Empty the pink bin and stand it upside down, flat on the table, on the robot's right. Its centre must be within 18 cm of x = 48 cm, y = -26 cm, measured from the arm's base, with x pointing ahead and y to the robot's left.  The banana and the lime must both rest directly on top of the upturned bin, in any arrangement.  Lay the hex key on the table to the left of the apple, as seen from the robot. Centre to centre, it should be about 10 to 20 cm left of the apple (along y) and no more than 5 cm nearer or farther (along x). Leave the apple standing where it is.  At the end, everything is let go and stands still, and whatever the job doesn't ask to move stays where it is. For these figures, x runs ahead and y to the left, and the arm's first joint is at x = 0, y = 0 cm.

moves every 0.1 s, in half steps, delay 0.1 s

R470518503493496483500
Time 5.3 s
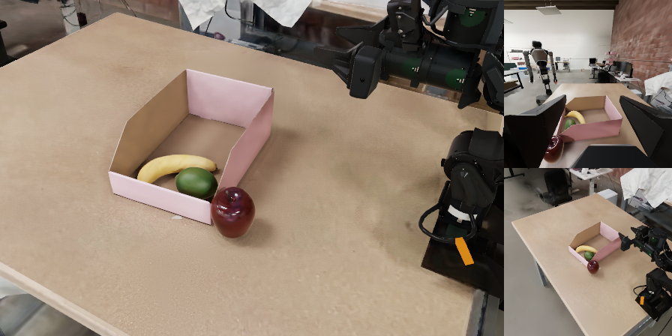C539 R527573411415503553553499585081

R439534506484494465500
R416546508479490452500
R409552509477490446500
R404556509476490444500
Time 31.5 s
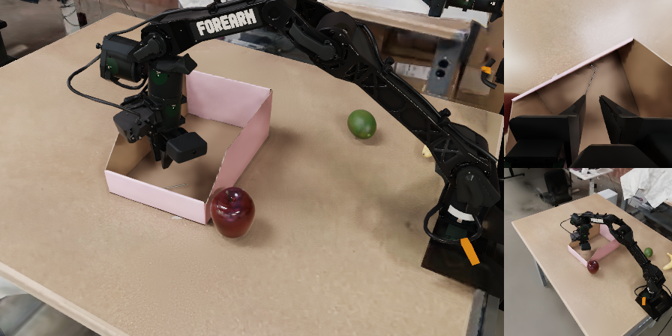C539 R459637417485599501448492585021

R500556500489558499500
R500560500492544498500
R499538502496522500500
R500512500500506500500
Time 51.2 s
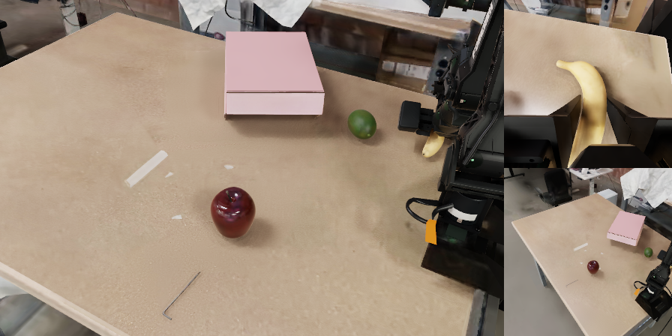C539 R603648463518577561597496476035

R499458502
R497418501500498500490
R488386505499496502490
R476376508499494502490
R450380524502492501490
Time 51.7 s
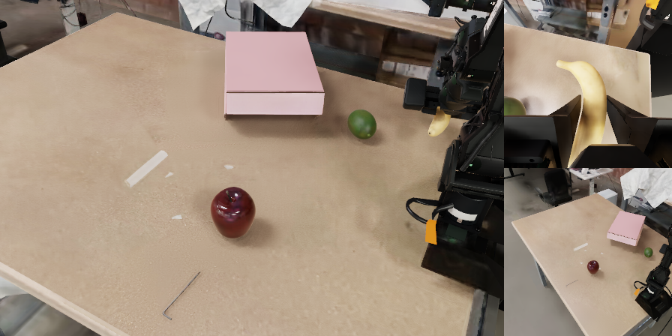C539 R601629465517578560598496478035

R429396532500492500490
R405424544500490500490
R392446552502490501490
R381474555502490501490
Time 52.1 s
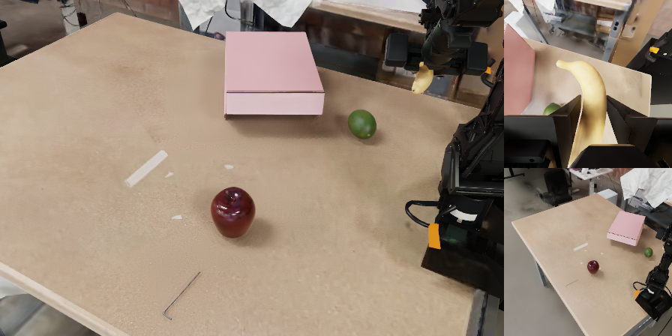C539 R583613473512578562599496485035

R379488556502492501490
R378496558500492500490
R380496559500492500490
R380498557500490500490
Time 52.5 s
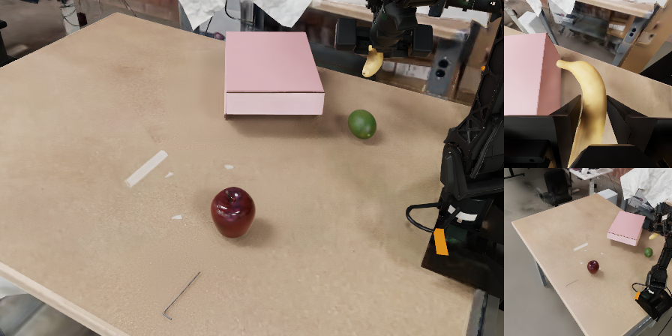C539 R558612484509578562600496491035

R380498557502490501490
R384504554500490500490
R389506552500492500490
R409514544502492501490
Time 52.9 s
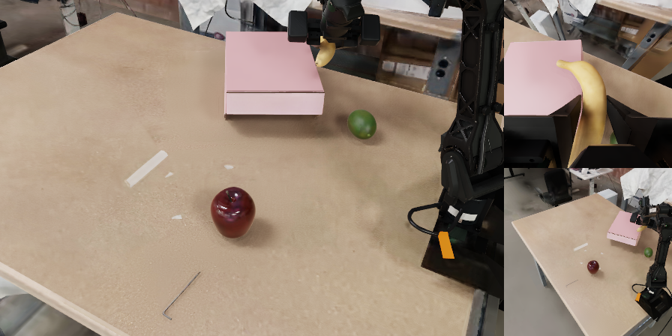C539 R535613495504578563600496498035

R427522535502494501490
R458528522500494500490
R479530512
R494520504
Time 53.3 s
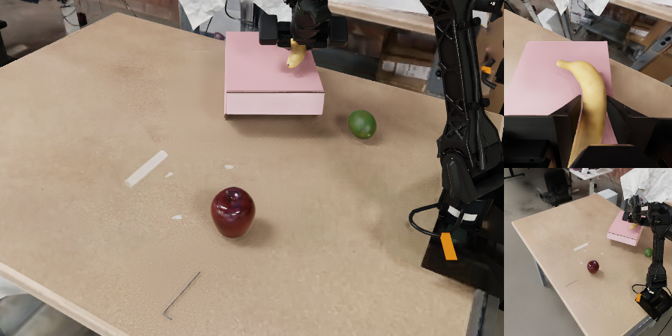C539 R525618500502578563600496502035

R499508502
hold
hold
hold
R499498502502500501522
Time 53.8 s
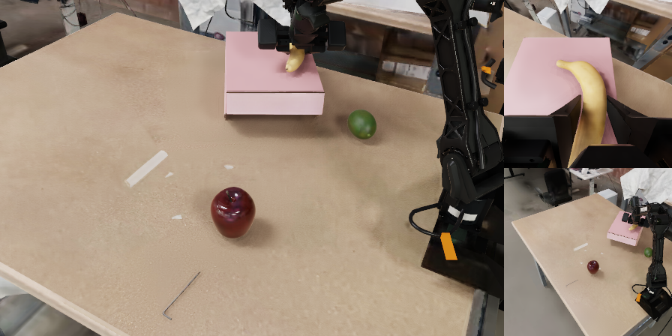C539 R525620500502578563600496502035

R500500500500500500522
R500502500500500500518
hold
hold
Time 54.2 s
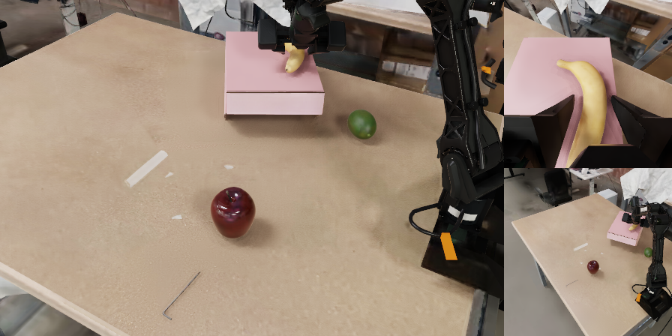C539 R525620500502578563600496502055

hold
hold
R506468483500496500522
R511436463501494503522
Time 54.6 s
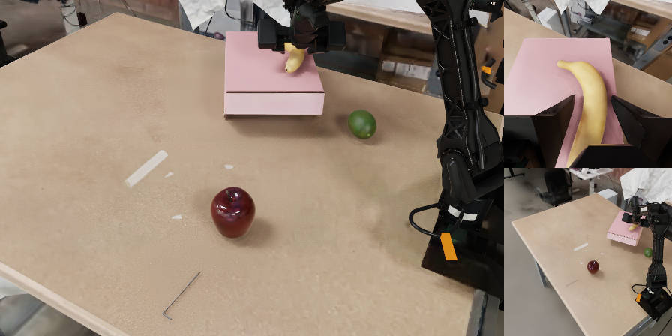C539 R525618499502578563600496502063

R537434438501490503514
R559452422499488502500
R580488415498488499500
R585510415499488497500
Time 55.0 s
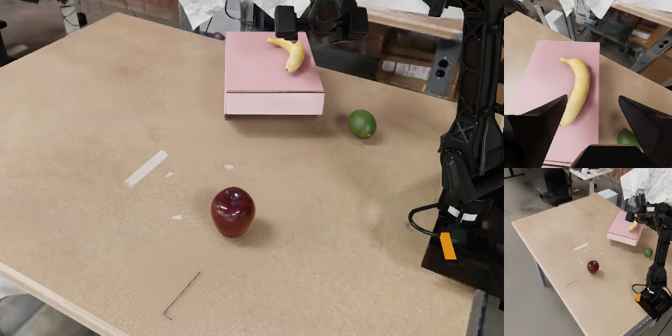C539 R536607485495578563599498510077

R585534415499488497500
R581544417499488497500
R578550423499490497500
R575552425501490498500
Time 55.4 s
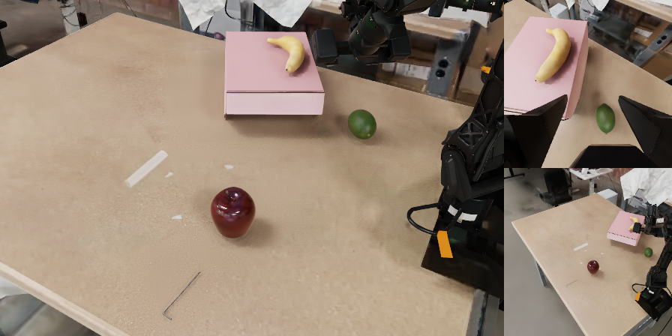C539 R553614469492578562598496517077

R564550438501490498500
R553544448500492500500
R528522471
R507506490
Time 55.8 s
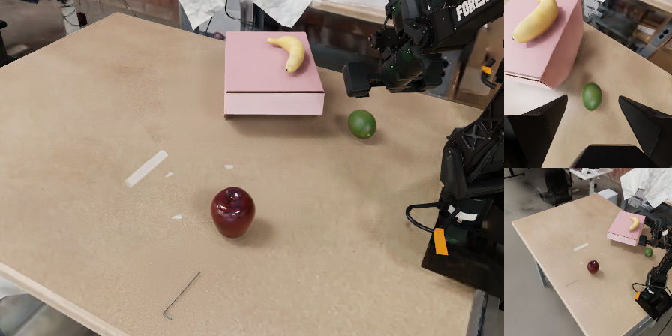C539 R563622458488578562597496523077

hold
hold
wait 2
R497542514501498498500
R496586527
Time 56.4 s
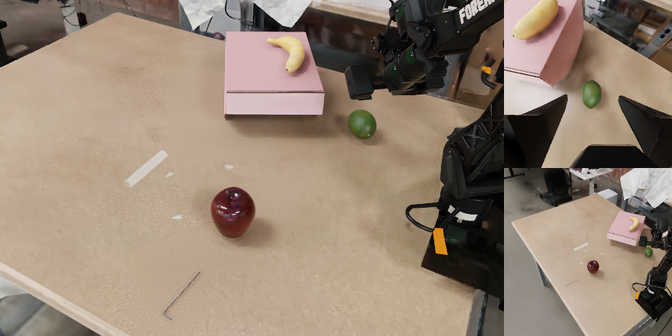C539 R563624459488578562597496523077

R493602532500496500500
R490592533
R493570523
R494550517
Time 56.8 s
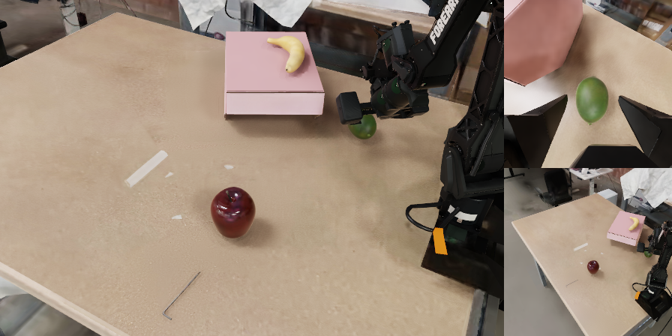C539 R562642465488577562597496524077

R497524510
R500508504
hold
hold
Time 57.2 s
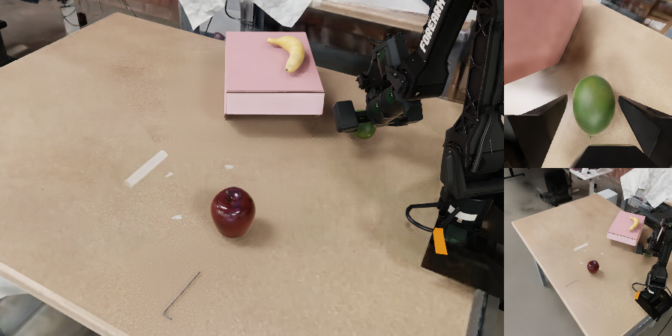C539 R561646466488578562597496525077

hold
R499502497500500500460
R501502498500500500460
R499502497500500500472
R500500500500500500481
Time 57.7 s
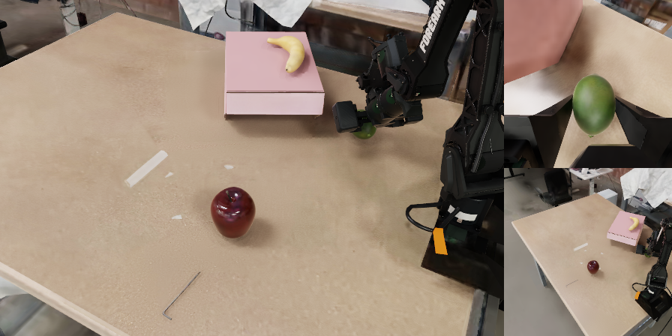C539 R561646466488577562597496525057

R500500500500500500481
R500500500500500500481
hold
R500456500
R500412500500502500490
R492378503499504502490
R486366506
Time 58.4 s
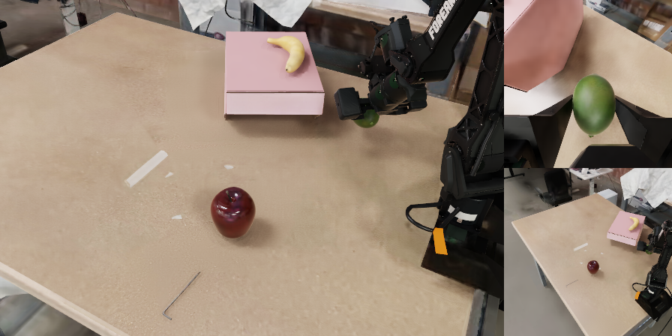C539 R561632466488578561597496524057

R462366519501506503490
R442378527499508502490
R414406542499510502490
R397432552500510500490
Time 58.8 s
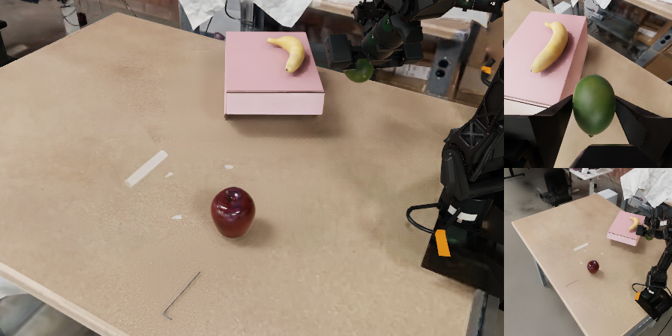C539 R550608472490578561598498519057

R380462557502510501490
R376480561502512501490
R376494561500512500490
R376496561500510500490
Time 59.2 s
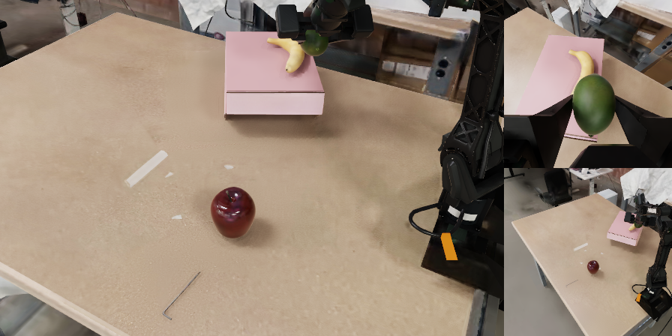C539 R525604484495578562599497512057

R380508559500510500490
R386516555502510501490
R412532543502510501490
R434544534502508501490
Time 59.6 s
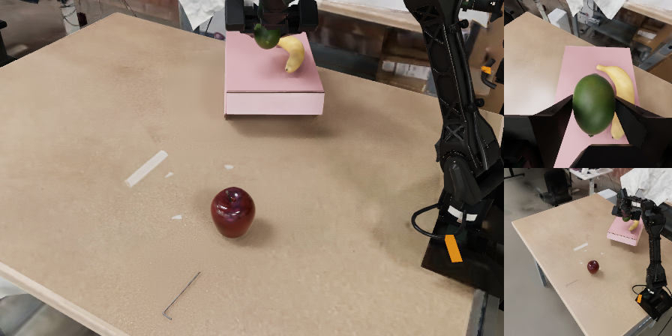C539 R503608494500578563600496505057

R465546521
R485540508503504499490
R495522502
R498508499
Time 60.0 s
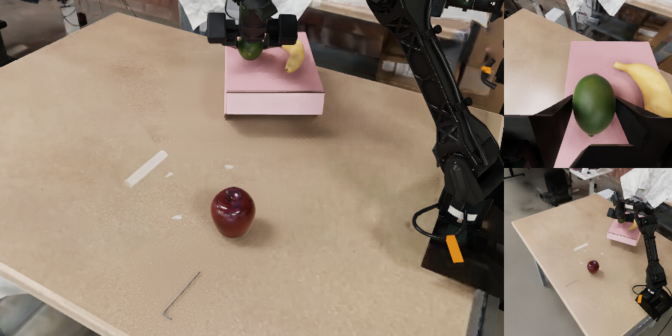C539 R499617497502577563600495502057

hold
hold
hold
R500500500500500500521
R500498500500500500521
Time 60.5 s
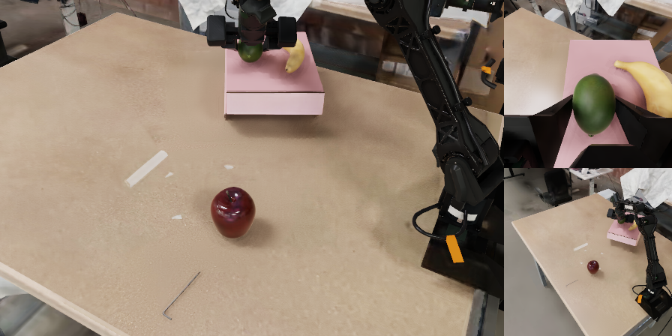C539 R499617497502577563600495502060

R500500500500500500517
hold
hold
hold
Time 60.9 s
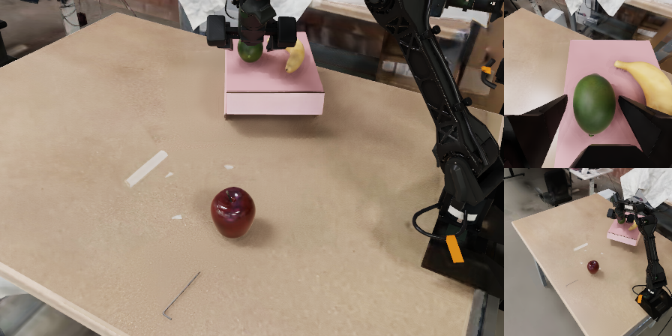C539 R498617497502577563600495502077

hold
R503474477
R502448454
R501426436
R501418429
R503428435
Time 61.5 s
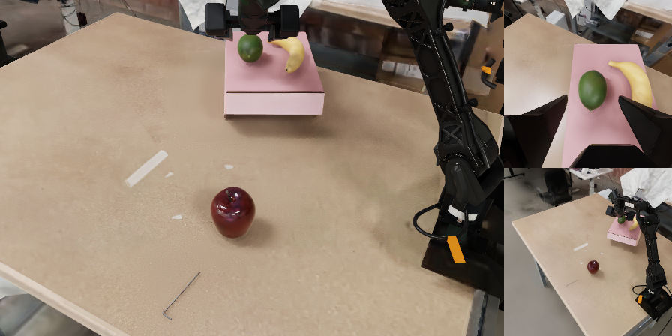C539 R499604486502577564600495502077

R503440448497500501500
R503470472
R500490491
hold
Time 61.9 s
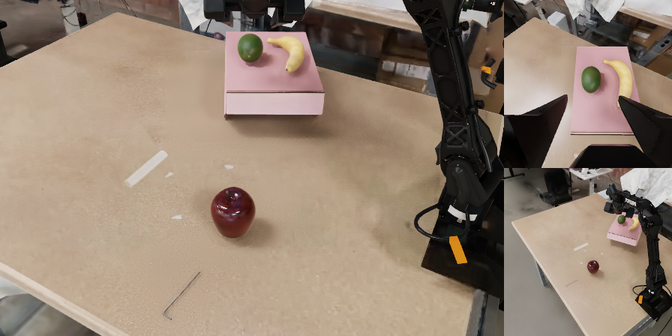C539 R499595479502578563600496502077

hold
hold
hold
hold
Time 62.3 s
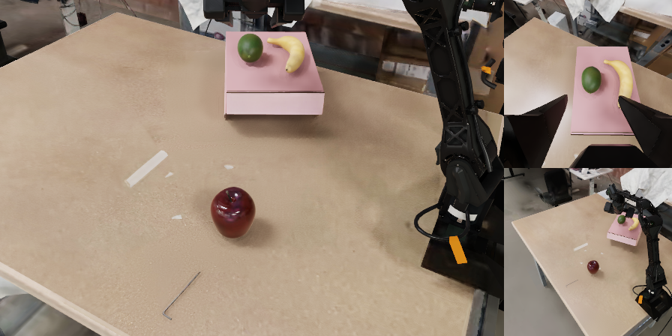C539 R499596479502578563600496502077

hold
hold
hold
hold
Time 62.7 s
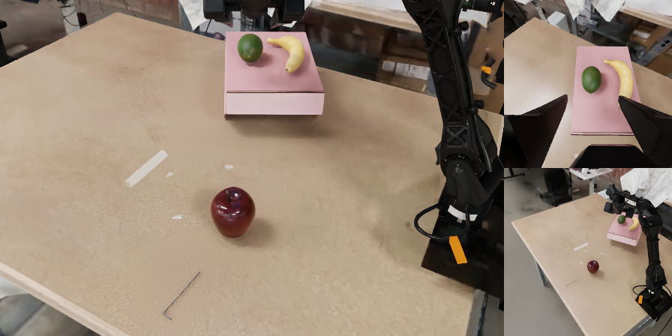C539 R499596479502578563600496502077

hold
hold
hold
hold
